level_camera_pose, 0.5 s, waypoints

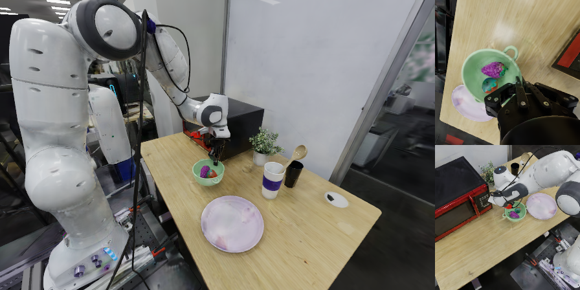R -8 511 688, -5 100 -8, 47 10 88, 6. Camera 606, 0 51 86, 100 0 0
R498628422495600492547510588006

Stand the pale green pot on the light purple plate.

R502628415496600491547510588000
